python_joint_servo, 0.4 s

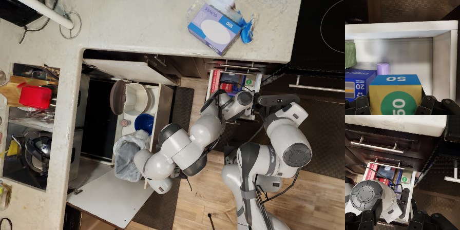R joints -4 -64 -7 -162 -3 125 -9, 344 -296 930, 46 0 -89, 1 -100 0, 49. L joints -50 37 -2 -115 -1 156 50, 371 -244 523, 1 -6 -100, -98 20 -2, 64. Camera 302 -92 1775, -1 24 -97, -2 -97 -24
right.servo_j([-0.073, -1.122, -0.128, -2.830, -0.051, 2.183, -0.165])
right.gripper.move(0.049)
left.servo_j([-0.877, 0.648, -0.038, -2.013, -0.013, 2.716, 0.867])
left.gripper.move(0.064)

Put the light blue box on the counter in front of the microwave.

right.gripper.move(0.050)
left.servo_j([-0.792, 0.431, -0.068, -2.177, -0.024, 2.622, 0.974])
left.gripper.move(0.025)
